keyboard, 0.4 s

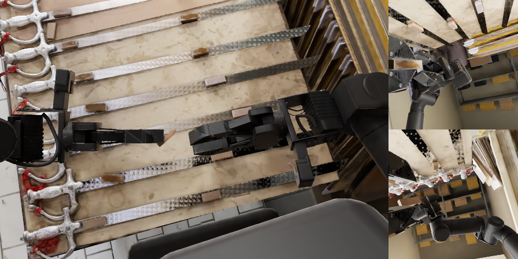R 3 674 147, -97 11 -20, -15 -96 23, 40. L -71 672 159, 100 9 2, 9 -96 -26, 15. Camera 802, 0 97 25, 100 0 0

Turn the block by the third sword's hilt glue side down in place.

R> a15 r15 w2 i11 q5 j7 L> d11 r16 s1 k12 q7 l5 x15
